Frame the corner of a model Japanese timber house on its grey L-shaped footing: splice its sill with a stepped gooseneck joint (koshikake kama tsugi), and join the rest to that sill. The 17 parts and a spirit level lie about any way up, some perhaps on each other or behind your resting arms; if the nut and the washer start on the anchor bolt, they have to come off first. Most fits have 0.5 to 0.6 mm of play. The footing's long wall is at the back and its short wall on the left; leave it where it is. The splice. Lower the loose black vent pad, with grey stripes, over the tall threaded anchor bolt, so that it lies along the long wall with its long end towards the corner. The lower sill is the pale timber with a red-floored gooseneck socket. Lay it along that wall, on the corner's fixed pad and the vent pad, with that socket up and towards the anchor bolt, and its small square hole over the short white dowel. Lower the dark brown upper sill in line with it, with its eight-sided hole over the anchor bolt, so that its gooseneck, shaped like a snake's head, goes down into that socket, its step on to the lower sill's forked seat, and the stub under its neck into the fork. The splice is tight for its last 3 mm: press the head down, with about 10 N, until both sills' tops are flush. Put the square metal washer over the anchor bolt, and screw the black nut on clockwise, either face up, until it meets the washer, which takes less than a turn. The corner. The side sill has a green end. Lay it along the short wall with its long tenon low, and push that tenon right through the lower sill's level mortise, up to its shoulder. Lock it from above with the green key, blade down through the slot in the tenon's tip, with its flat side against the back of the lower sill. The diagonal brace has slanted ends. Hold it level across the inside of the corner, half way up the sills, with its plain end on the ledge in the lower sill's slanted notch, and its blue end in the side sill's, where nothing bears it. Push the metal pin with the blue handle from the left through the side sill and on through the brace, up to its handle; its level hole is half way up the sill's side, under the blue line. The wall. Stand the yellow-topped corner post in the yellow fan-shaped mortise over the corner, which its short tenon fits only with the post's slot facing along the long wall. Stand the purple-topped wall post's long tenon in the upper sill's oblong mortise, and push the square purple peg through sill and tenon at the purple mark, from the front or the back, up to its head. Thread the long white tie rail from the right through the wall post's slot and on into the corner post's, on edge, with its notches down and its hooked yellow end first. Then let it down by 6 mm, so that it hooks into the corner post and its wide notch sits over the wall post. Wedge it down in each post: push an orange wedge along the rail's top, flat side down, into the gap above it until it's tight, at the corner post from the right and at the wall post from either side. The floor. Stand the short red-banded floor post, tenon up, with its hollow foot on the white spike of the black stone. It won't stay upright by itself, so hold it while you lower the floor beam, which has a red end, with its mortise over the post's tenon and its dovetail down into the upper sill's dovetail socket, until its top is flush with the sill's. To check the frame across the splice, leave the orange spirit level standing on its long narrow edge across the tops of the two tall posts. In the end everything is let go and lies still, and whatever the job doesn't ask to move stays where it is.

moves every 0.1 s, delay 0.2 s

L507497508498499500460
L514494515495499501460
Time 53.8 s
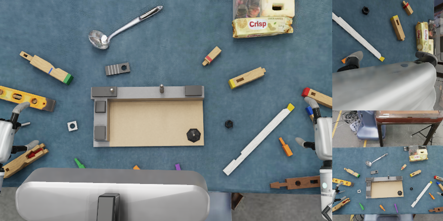C581 R595737283466581548507452587106e609665202 L408739281561565545493447585102e374673206

L521492523493499501478
L523494526492498501500
L526494527492498500500
L526499526492498500500
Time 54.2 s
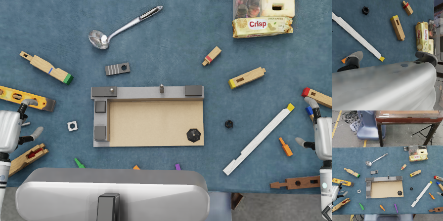C581 R595737283466581548507452587106e609665202 L413738287559570542492454588060e374670210

L525504526491498501500
L526508526491498500500
L519504517495499499500
L518507516495499500500
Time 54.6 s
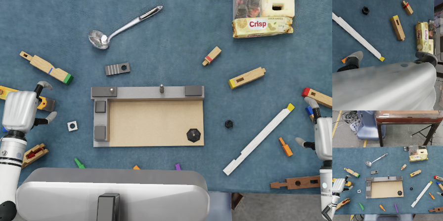C581 R595737283466581548507452587106e609665202 L424739300555576534490466593059e377667221

L520512521493498501500
L527513525492499500500
L517509516495499500500
L516510516495499500500
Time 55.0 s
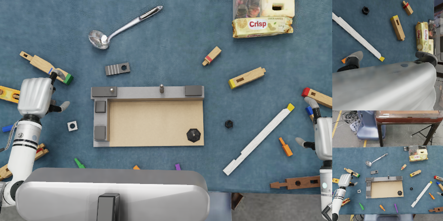C581 R595737283466581548507452587106e609665202 L430742306554579529489473596059e381668230

L518516520493498501500
L525516524493498501500
L517511515495499500500
L516513514495499500500
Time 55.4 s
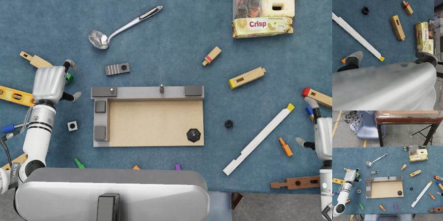C581 R595737283466581548507452587106e609665202 L437748314552582523487481597059e388669239

L516520518494498501500
L523522521494499500500
L515515513496499500500
L512515511496499500500
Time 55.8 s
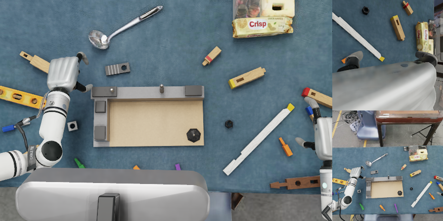C581 R595737283466581548507452587106e609665202 L443754321551584518485488598059e397671246

L512519512496499501500
L514519512496500500500
L512516509496500500500
L508512508
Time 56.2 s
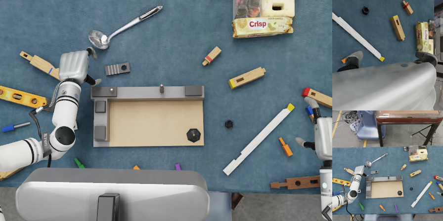C581 R595737283466581548507452587106e609665202 L448761327550585514484494598059e405674251

L506507504
L505506503499500500500
L505506504498499500500
L506507503
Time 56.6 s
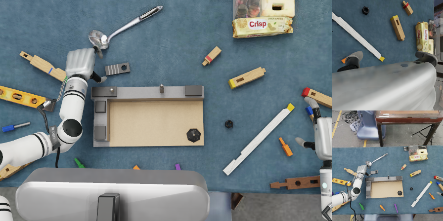C581 R595737283466581548507452587106e609665202 L451766330550586512483496599059e410677252

L505506502
L504505502499500500500
L504505504
L504504503
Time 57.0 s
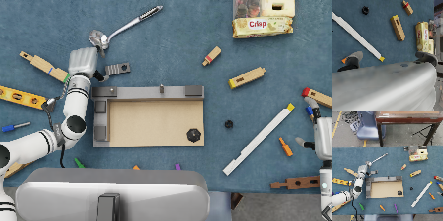C581 R595737283466581548507452587106e609665202 L452768331550586511482498598059e413678253

L503503501499500500500
L503502500
L502501500
L502501500
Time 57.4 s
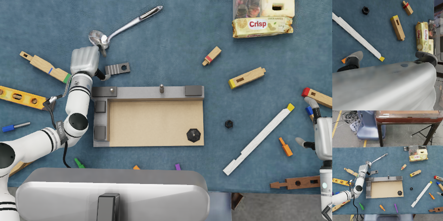C581 R595737283466581548507452587106e609665202 L453769332550586510482499598059e414679254

hold
hold
hold
hold
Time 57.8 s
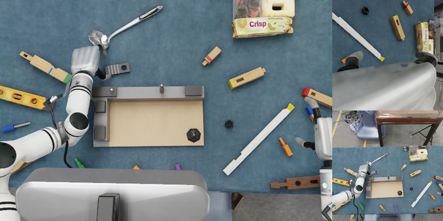C581 R595737283466581548507452587106e609665202 L453769332550586510482499598059e415679254

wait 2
L501509499
L502516499
L503518498499501500500
L501514499
L500511500
L501509500
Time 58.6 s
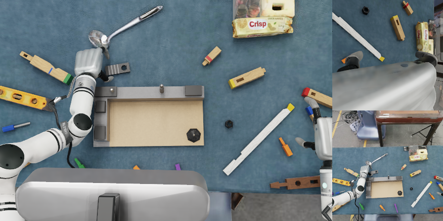C581 R595737283466581548507452587106e609665202 L455775332550586509483499599059e418683253

L500508500
L500508500
L501508500
L501506499500500500482
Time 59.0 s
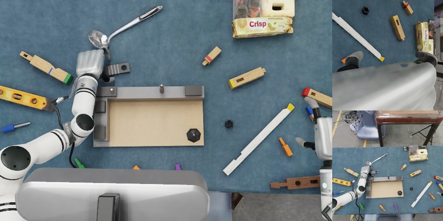C581 R595737283466581548507452587106e609665202 L455778332550586509483499599059e420686252

L501503500500500500482
L501503499499500500486
L500502500500500500494
L500501499500500500467
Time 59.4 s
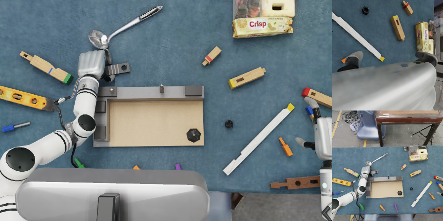C581 R595737283466581548507452587106e609665202 L455780332549587509483499599037e421688251

L500501499500500500471
L500501499500499500474
L499501499500499500474
L499501499500500500474
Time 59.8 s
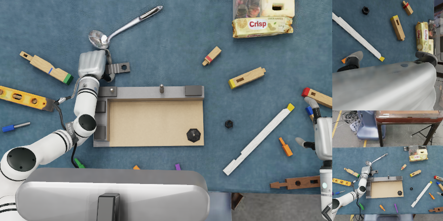C581 R595737283466581548507452587106e609665202 L456780332549587509483499599031e422688251

hold
hold
hold
hold
